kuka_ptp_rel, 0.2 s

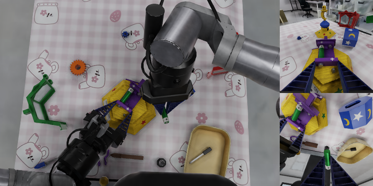R joints -91 -38 73 -83 -108 91 -35, 294 -43 149, -32 6 -95, 17 -98 -11, 14. L joints -34 60 -95 -121 -68 55 -23, 312 68 64, 78 -56 -28, -59 -81 0, 52. Camera 162 15 968, 21 1 -98, 3 -100 0

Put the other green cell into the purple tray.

R: PTP_REL {A1 -0.04, A2 1.92, A3 -0.05, A4 5.02, A5 -1.63, A6 -0.21, A7 4.70}
R: GRIP(0.0)
L: GRIP(11.6)
